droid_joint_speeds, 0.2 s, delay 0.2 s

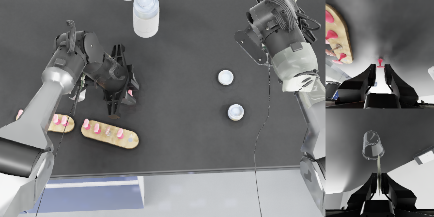R joints 16 122 -114 -31 65 -106, 522 -253 186, 51 -35 -78, 71 68 16, 7. L joints -19 135 -107 -26 67 -94, 426 61 30, -6 -40 -91, 100 -9 -3, 18. Camera 11 13 1044, 35 -2 -94, -5 -100 0

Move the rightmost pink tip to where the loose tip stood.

[0.00, 0.00, 0.00, 0.00, 0.00, 0.00, 1.00, 0.00, -0.01, 0.03, 0.00, -0.02, 0.02, 0.97]
